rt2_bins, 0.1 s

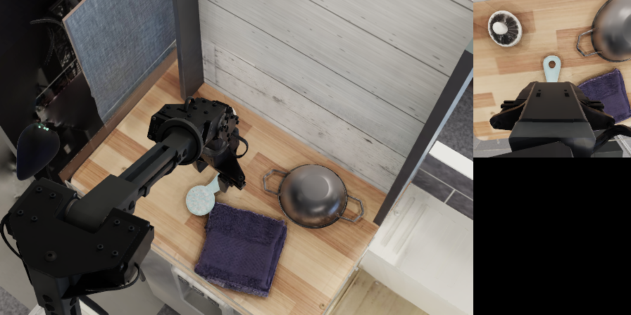R 313 67 53, 3 -1 -100, -11 -99 1, 38. Camera 32 -173 862, 35 26 -90, 59 -81 0

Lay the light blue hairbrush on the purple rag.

0 128 128 128 128 128 128 84
